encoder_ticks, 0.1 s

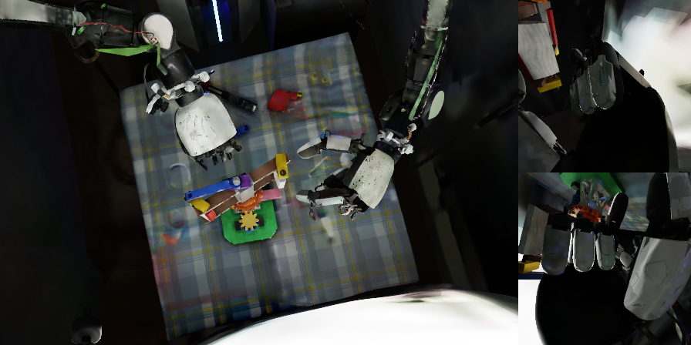R joints -24 -67 35 -90 -54 34, 374 -70 68, -8 48 -87, -98 -20 -2, 29, tips 39 103 72, 40 48 77, 22 77 8, 37 76 -6, 51 75 -20. L joints 43 -73 95 21 -48 -26, 499 70 132, -28 -95 16, 96 -28 2, 57, tips 43 -112 70, 41 -29 72, 27 -70 9, 41 -69 -5, 55 -66 -17. Camera 666 -52 1104, -19 5 -98, 23 97 0
1777,1285,2445,1025,1439,2433,29,39,103,72,40,48,77,22,77,8,37,76,-6,51,75,-20,2532,1217,3124,2288,1501,1747,57,43,-112,70,41,-29,72,27,-70,9,41,-69,-5,55,-66,-17

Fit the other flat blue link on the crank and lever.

1760,1281,2454,1014,1446,2458,36,39,103,72,40,49,77,22,77,8,37,76,-6,51,75,-20,2532,1217,3124,2288,1501,1747,63,43,-111,70,42,-29,72,27,-70,9,41,-69,-5,55,-66,-17
